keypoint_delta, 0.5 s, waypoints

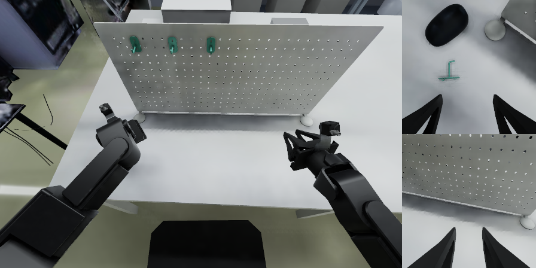R 252 430 247, -22 35 91, 97 1 23, 34. L -245 525 286, -21 90 39, 84 -5 55, 67. Base. Camera 622, 0 86 50, 100 0 0

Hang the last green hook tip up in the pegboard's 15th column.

R501502500503497502494497500 L466520504504515478502507462 B500500501
